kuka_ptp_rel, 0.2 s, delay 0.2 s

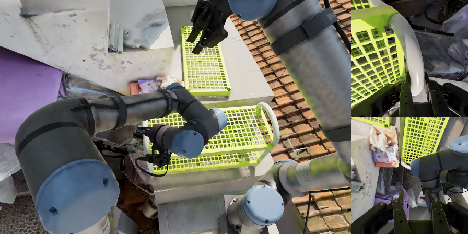R joints -49 -77 -71 -105 112 -246, 325 -65 676, -5 45 -89, -95 -31 -10, 41. L joints -140 -103 -105 -248 222 -54, 257 102 332, 53 53 -66, -18 83 52, 24. Camera -153 -29 1019, 57 2 -82, 3 -100 0

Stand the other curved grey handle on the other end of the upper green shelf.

R: GRIP(40.3)
L: PTP_REL {A1 0.00, A2 -0.09, A3 -0.15, A4 0.24, A5 0.00, A6 0.00}
L: GRIP(0.0)
